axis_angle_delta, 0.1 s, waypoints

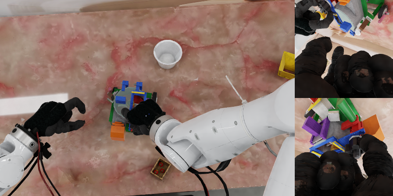R 382 -7 186, -10 48 -87, -98 -21 -1, 26, tips 12 -126 198, 8 -166 197, 8 -122 129, 21 -120 123, 32 -118 111. L 388 128 268, -8 -96 -28, 99 -6 -9, 18, tips -4 127 186, -6 161 189, -1 122 126, 9 123 120, 18 125 100. Camera 79 -20 1214, 34 -3 -94, -9 -100 0

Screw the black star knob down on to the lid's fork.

right position: 0.1 -0.6 0.0; rotation: 0.46 -0.02 -0.89 0.4; gripper: 4.0; thumb: -0.5 0.5 0.3; index: -0.3 -0.6 0.2
left position: -0.1 0.0 0.0; rotation: -0.27 -0.96 0.06 0.4; gripper: 2.0; thumb: 0.1 0.0 0.0; index: 0.0 -0.1 0.0; middle: 0.0 0.0 0.0; ring: 0.0 0.0 0.0
